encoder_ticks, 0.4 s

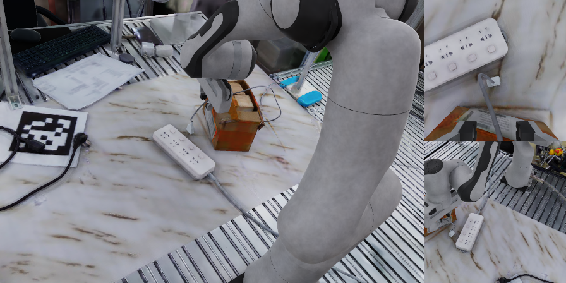R joints 0 21 -15 -129 11 149 -56, 519 -142 136, 0 0 -100, 98 -21 0, 34. Camera -90 470 815, 47 -54 -69, -56 -79 24
2053,2291,1877,575,2171,3748,1412,34

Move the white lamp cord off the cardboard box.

2051,2297,1878,580,2173,3748,1410,27
